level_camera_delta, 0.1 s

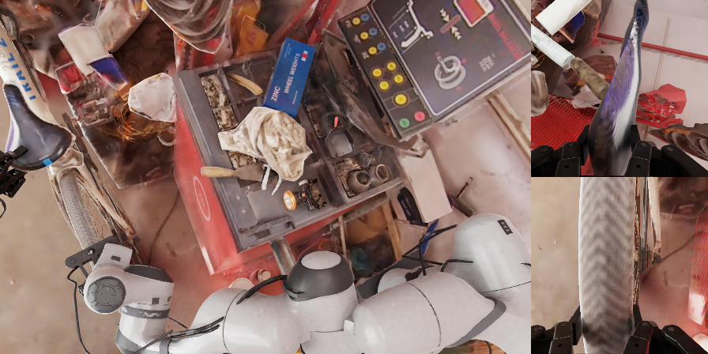R -193 1132 129, -18 96 23, 84 3 54, 52. L -393 958 386, 55 13 83, -12 -97 23, 44. Camera 929, 21 91 36, 98 -22 0

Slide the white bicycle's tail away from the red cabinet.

R505504498496500501536 L502501498499501502539
